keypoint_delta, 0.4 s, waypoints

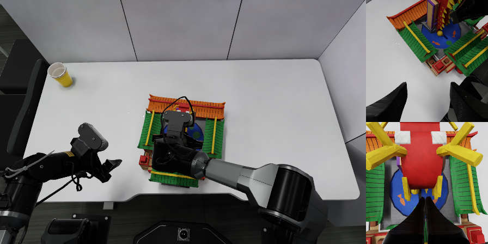R -17 696 275, 15 84 53, 98 -6 -18, 0. L -216 638 198, 42 82 40, 70 -1 -72, 59. Camera 852, -2 91 42, 100 2 0

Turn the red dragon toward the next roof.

R501480504488493510488495511 L500500500503500497497500503
